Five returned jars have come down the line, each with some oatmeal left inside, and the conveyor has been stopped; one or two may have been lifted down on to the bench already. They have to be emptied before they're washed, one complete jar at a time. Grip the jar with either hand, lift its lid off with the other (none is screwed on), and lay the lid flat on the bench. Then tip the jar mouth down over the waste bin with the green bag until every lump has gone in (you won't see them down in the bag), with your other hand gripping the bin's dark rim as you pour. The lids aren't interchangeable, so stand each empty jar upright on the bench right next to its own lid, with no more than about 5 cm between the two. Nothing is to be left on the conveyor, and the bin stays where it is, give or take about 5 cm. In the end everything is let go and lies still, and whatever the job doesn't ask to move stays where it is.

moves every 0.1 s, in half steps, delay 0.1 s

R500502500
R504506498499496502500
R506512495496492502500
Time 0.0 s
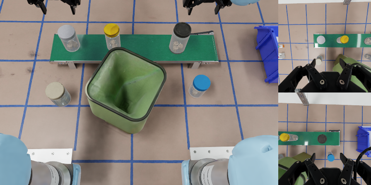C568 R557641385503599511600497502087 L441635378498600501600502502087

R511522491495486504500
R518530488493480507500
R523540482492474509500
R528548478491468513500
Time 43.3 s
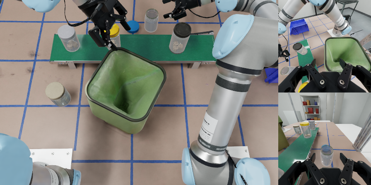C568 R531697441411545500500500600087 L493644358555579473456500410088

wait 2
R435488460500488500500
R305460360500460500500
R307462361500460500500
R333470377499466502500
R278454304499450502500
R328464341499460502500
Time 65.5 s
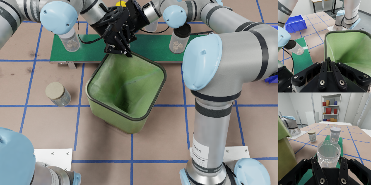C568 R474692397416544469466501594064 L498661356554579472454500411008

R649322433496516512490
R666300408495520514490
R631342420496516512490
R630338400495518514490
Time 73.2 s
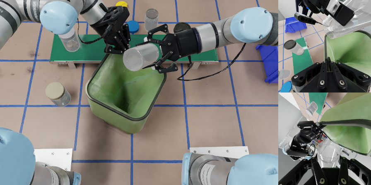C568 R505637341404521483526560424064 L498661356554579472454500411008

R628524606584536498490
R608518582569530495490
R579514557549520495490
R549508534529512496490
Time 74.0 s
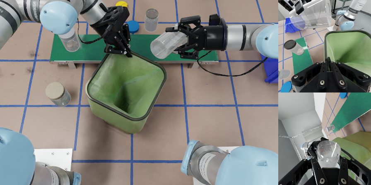C568 R524640358403523512516588456064 L498661356554579472454500411008

hold
hold
hold
hold
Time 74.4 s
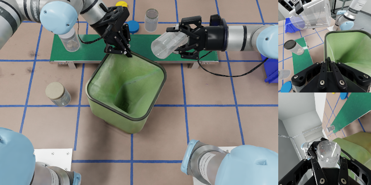C568 R525641358403522512515589456064 L498661356554579472454500411008

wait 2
R500500507501498498490
R505496528509496497490
R512494560520492492490
R520492601535486488490
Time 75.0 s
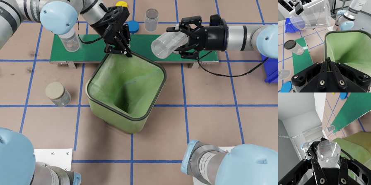C568 R525641359403523512515589457064 L498661356554579472454500411008

R523496645550482484490
R527502689565476480490
R524516728578470476490
R519534764589466474490
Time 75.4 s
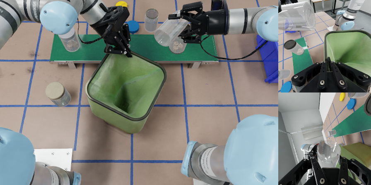C568 R528640375404526510523594475064 L498661356554579472454500411008

R511534712571472479490
R503554731578470479490
R492578747584468478490
R489568699569474482490
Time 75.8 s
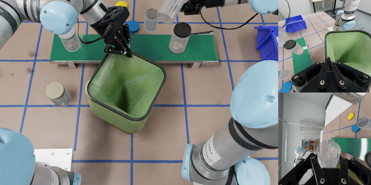C568 R530644403406533508533594510064 L498661356554579472454500411008

R476592724580470480490
R461620738588466478490
R464602692570472483490
R448628708579468481490
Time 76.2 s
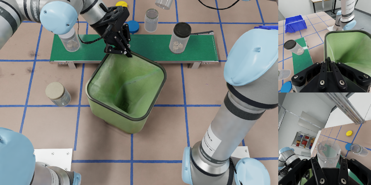C568 R528654430408538508537582543064 L498661356554579472454500411008

R433652709586466482490
R442626664569472485490
R428650667576470485490
R417666659579468484490
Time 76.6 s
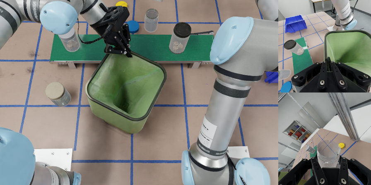C568 R522670453410542509535561571064 L498661356554579472454500411008

R403686654585466483490
R419650617568474486490
R415652602567474488490
R419646582561476489490
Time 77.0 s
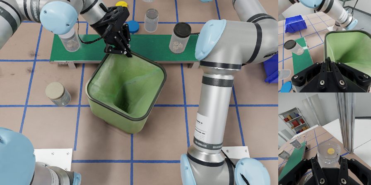C568 R512689471411544511528533590064 L498661356554579472454500411008

R419640571558478489490
R427626556552480492490
R443598541539486493490
R461566524527490497490
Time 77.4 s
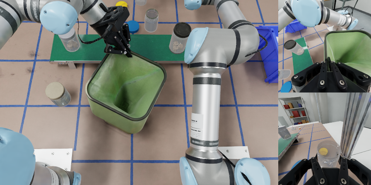C568 R503705480412545514520510597064 L498661356554579472454500411008

R476540513517494497490
R487522505508496498490
R492512502
R494506501
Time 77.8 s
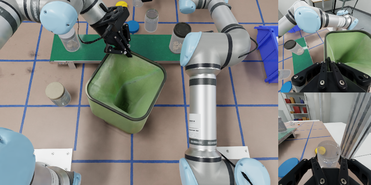C568 R500711482412545515517501598064 L498661356554579472454500411008

R497504501
R497504501
hold
R500500500500500500523 L498500499500500500540
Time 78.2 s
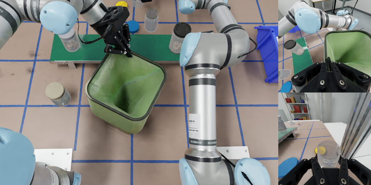C568 R499711482412545515517500599064 L498661356554579472454500411008

R500500500500500500523 L498500499500500500540
R503496499500500500523 L498498499500500500540
R503496499500500500523 L498496499500500500540
R511486498500500500522 L497486501500500500540
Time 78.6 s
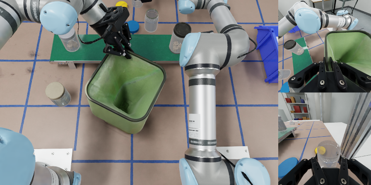C568 R499711482412545515517500599073 L498662356554579472454500411028

R517476497500502500507 L496476502500500500540
R524466497 L495468504500500500540
R529456496 L492462504500500500540
R532454496 L491460506500500500528
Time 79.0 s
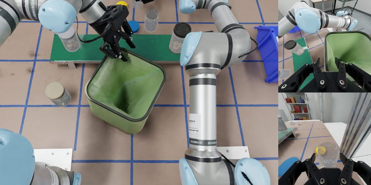C568 R500710482412545515517501599087 L497660356554579471454500411067

R532454496 L491458506500500500514
R534452497 L491458506
R527462497 L492466504
R527462497 L492466504
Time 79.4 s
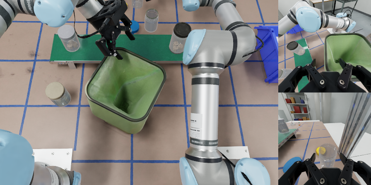C568 R504705481412545515517500599087 L497655357555579471454500411088

R527460497 L492464504
R529458496 L492462504
R532454496 L491460506
R532454496 L491458506
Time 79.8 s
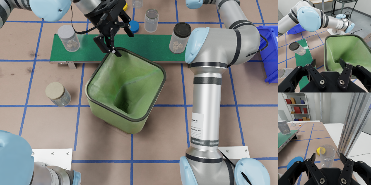C568 R506702481412545515517500599087 L496651357555579471454500411088

R532452496 L491458506
R532452496 L491456506
R527462497 L492466504
R521470498 L495476504
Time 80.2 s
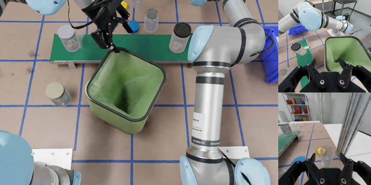C568 R510697480412545515517500599087 L495647358555579471454500411088

R514480497 L496484502
R510486500 L499490502
R507490500 L499494502
R504492501 L500496500
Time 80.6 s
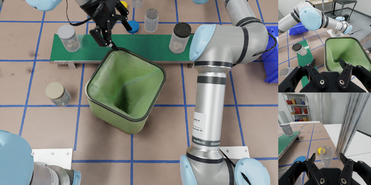C568 R511695480412545515517500599087 L494644358555579471454500411088

R504492501
R503494499
hold
hold
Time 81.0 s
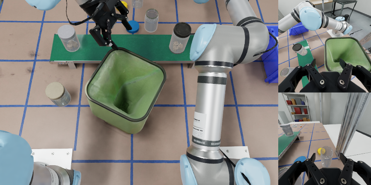C568 R512694480412545515517500598087 L494644358554579471454500411088

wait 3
L492508509498500499500
L469522534493498495500
L431544571488498489500
L385570613483494483500
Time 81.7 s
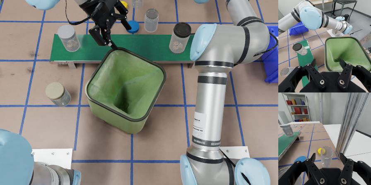C568 R512694480412545516517500598087 L493645359555578471454499411088

L337592647477492474500
L361578623482492477500
L327592633480488469500
L298602637482484463500
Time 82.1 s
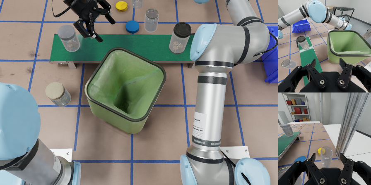C568 R512694480412545516517500598087 L478654374562571466456496410088

L333582608486486468500
L304592610487482462500
L288594602490478459500
L330576577494482467500
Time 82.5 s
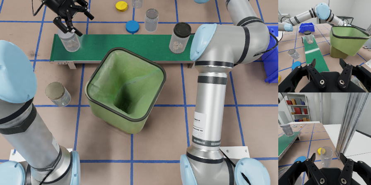C568 R512694480412545516517500598087 L456665388573560466461495408088

L323576569495480465500
L339570556497480469500
L366558543498482474500
L403542530498486482500
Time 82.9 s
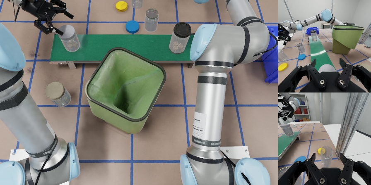C568 R512694480412545515517500598087 L435674397583548471468498405088

L439526518499492487500
L469514510500496493500
L484506506
L492504504
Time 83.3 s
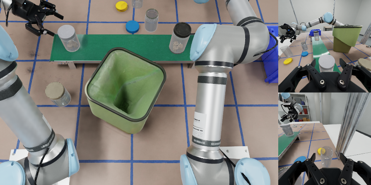C568 R512694480412545515517500598087 L426678399587542474472500404088

L496502502
hold
hold
hold
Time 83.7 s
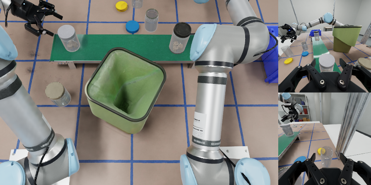C568 R512694480412545515517500598087 L425678400587542475472500404088

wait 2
L497510501501504503500
L488528504502510508500
L483538503503514509500
L486534503502512508500
L489526502501510506500
L494516501501506503500
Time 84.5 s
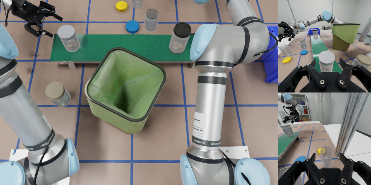C568 R512694480412545515517500598087 L423682400585544472468500405088

L497508501
L498504499
hold
hold
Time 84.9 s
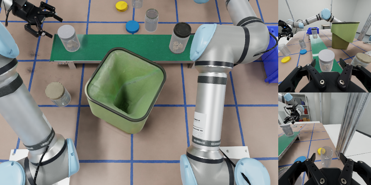C568 R512694480412545515517500598087 L423683400584545470467500406088

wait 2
L522528496
L559582485
L579608477
L570596480
L552568485
L531540490
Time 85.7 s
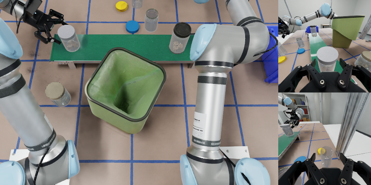C568 R512694480412545515517500598087 L430693398584545470466500406088

L516520494
L507510497
L503504499
hold
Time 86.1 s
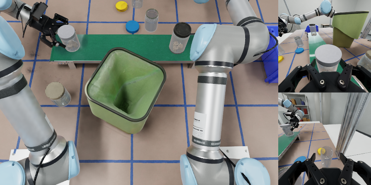C568 R512694480412545515517500598087 L433697397584545470466500406088

hold
L497496501
L497496501
L497496501
L497496501
hold
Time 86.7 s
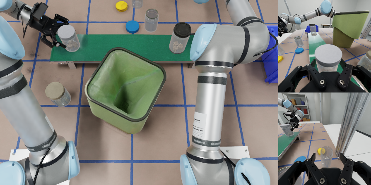C568 R512694480412545515517500598087 L433697397584545470466500406088

hold
R483500493498498496500
R437496468492498490500
R372488428484496477500
R301476379476498464500
R325478391478498468500
